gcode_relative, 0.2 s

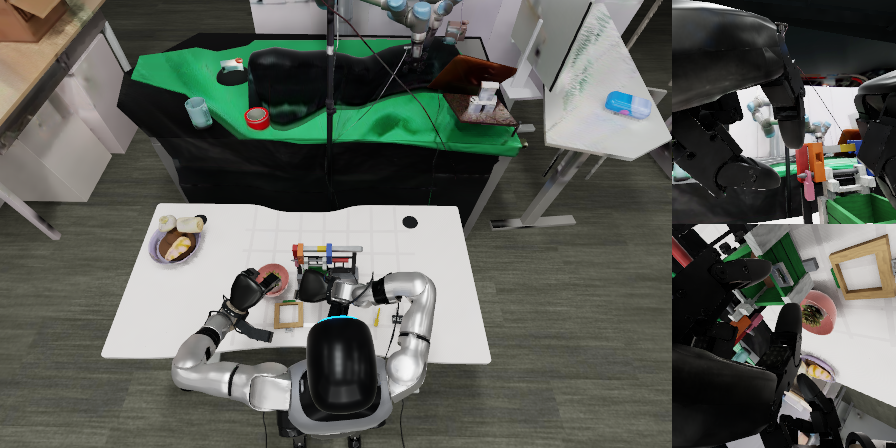R 275 52 171, 29 -1 -96, 7 100 2, 31, tips -9 67 128, 0 108 126, -44 50 62. L 303 160 214, 59 -51 -63, -20 67 -72, 25, tips -15 -70 126, -14 -105 125, -52 -47 58. Camera -146 11 1138, 57 -3 -82, -7 -100 -1

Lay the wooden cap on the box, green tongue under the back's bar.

T1 G91 G1 X0.4 Y0.1 Z0.0 A0.2 B-0.3 C0.1 S38.8
T2 G91 G1 X-0.5 Y0.5 Z-2.3 A0.5 B0.1 C-0.1 S29.9
